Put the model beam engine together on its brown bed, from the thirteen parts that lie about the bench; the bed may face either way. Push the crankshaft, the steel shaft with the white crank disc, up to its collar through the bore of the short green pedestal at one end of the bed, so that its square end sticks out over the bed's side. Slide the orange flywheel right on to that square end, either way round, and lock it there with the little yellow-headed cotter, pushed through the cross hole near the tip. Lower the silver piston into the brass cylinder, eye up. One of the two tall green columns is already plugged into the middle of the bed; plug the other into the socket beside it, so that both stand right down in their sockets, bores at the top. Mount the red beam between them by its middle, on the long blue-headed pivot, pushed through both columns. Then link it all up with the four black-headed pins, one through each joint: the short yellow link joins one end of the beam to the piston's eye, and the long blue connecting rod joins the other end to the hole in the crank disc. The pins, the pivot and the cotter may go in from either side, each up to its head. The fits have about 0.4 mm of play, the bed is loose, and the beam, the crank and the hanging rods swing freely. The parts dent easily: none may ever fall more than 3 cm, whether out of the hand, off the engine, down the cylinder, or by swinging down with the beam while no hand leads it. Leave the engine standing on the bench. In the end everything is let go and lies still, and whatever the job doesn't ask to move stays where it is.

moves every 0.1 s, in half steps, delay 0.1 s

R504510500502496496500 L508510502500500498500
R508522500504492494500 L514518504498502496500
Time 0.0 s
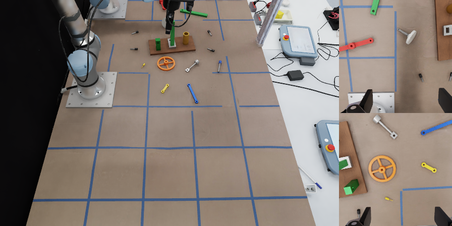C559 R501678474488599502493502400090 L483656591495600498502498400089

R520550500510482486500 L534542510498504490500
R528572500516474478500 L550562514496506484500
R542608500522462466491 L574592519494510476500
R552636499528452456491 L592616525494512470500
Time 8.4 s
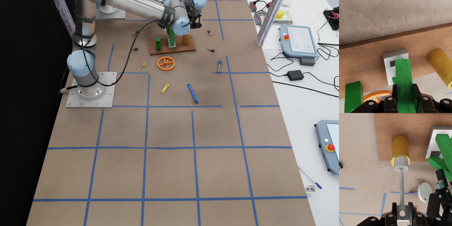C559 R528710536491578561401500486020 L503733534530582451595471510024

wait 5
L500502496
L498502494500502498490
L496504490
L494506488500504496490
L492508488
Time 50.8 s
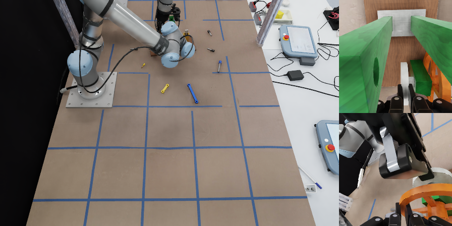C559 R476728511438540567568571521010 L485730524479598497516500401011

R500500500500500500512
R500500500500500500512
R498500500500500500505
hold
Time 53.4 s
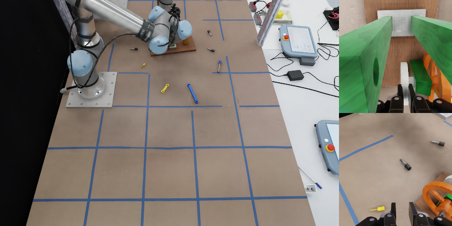C559 R475726492445575537554499584022 L485730523479598497516500401011

R474528454515394432506
R474528456515394434506
R474530464513392438500
R474532472511390440500
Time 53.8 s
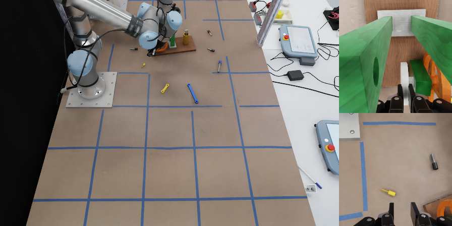C559 R472730486457588520510482598028 L485730523479598497516500401011

R474538488505388446500
R472542500502386452500
R472544516496386458500
R474546530492386464500
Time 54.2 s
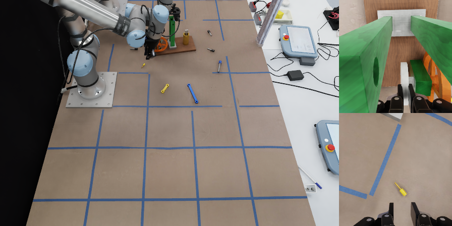C559 R469734484472596507461483590028 L485730523479598497516500401011

R476544534488398470500
R480540536488408474500
R484532530490428480500
R486526524492446486500
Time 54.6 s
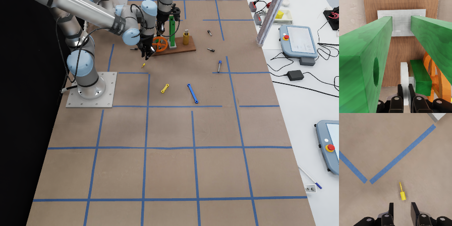C559 R466739488486599493424494565028 L485730523479598497516500401011

R490516516494464492500
R494510510496480496500
R496506506498488498500
R498504502
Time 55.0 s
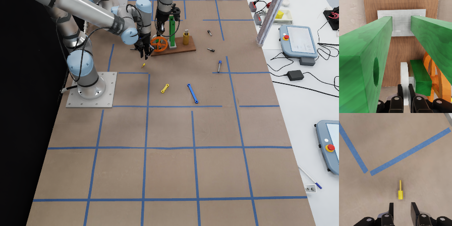C559 R465741490492599489414499551028 L485730523479598497516500401011

hold
hold
hold
hold
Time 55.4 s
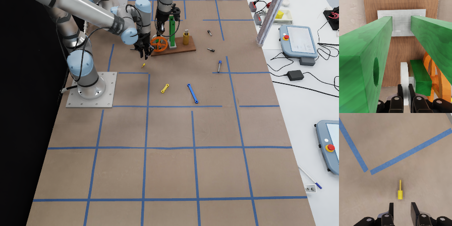C559 R464742490493599488413500549028 L485730523479598497516500401011

hold
R500506500
R500512500
R500524498
R498534496500502500500
R498544496
